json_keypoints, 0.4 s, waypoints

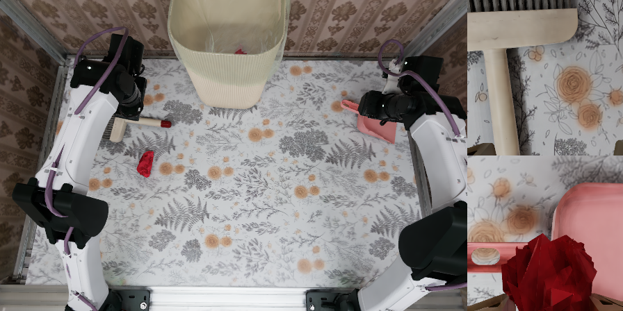R 527 -398 105, 44 -11 -89, -19 -98 3, 35. L 535 268 112, 29 25 -92, 95 -17 25, 57. Camera 214 -14 750, 25 0 -97, 1 -100 0
{"right": {"points": [474.0, -384.6, 212.0, 532.6, -370.5, 104.6, 522.1, -424.8, 106.0]}, "left": {"points": [499.8, 237.7, 223.1, 571.3, 261.2, 122.1, 498.4, 274.4, 102.6]}}

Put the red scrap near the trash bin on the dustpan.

{"right": {"points": [473.5, -451.9, 198.1, 533.6, -457.9, 93.9, 528.6, -477.2, 94.1]}, "left": {"points": [493.7, 242.6, 206.2, 555.0, 266.7, 98.9, 480.5, 276.1, 85.6]}}
